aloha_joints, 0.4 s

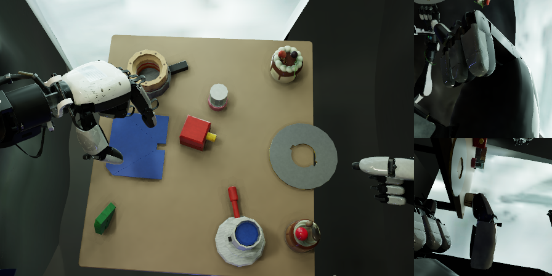R joints -77 -58 93 -59 34 128, 412 -309 13, 64 77 1, -23 17 96, 62, tips 41 117 68, 45 29 75, 22 75 5, 35 74 -9, 46 75 -28. L joints 21 -49 67 84 -28 -49, 406 124 143, -56 -73 -39, 80 -59 -3, 63, tips 36 -119 75, 39 -30 78, 22 -73 14, 36 -74 -2, 50 -73 -16. Camera 174 10 870, 31 -1 -95, 5 -100 3
[0.375, -0.854, 1.171, 1.467, -0.483, -0.859, 0.67, 0.036, -0.119, 0.075, 0.039, -0.030, 0.078, 0.022, -0.073, 0.014, 0.036, -0.074, -0.002, 0.050, -0.073, -0.016, -1.340, -1.017, 1.623, -1.031, 0.595, 2.226, 0.66, 0.041, 0.117, 0.068, 0.045, 0.029, 0.075, 0.022, 0.075, 0.005, 0.035, 0.074, -0.009, 0.046, 0.075, -0.028]

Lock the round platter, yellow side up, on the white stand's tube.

[0.375, -0.854, 1.171, 1.467, -0.483, -0.859, 0.73, 0.036, -0.118, 0.075, 0.039, -0.031, 0.078, 0.022, -0.073, 0.014, 0.036, -0.074, -0.002, 0.050, -0.073, -0.016, -1.403, -1.071, 1.583, -0.960, 0.648, 2.510, 0.64, 0.041, 0.117, 0.068, 0.045, 0.029, 0.075, 0.022, 0.075, 0.005, 0.035, 0.074, -0.009, 0.046, 0.075, -0.028]
